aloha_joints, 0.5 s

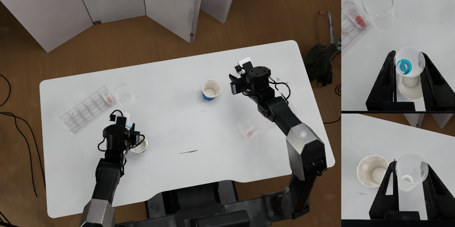R joints 14 119 -93 14 0 0, 508 -210 209, 75 18 -64, 24 -97 1, 29. L joints -16 98 -67 14 -1 1, 388 213 213, 68 -22 -70, -30 -95 0, 29. Camera 144 105 1210, 25 -5 -97, -18 -98 0
[-0.283, 1.712, -1.169, 0.240, -0.012, 0.009, 0.31, 0.241, 2.082, -1.625, 0.238, 0.006, -0.003, 0.30]

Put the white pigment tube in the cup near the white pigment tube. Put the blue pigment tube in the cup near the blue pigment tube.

[-0.354, 1.671, -1.137, 0.263, -0.017, 0.011, 0.19, 0.370, 2.304, -2.047, 0.453, 0.001, 0.004, 0.20]
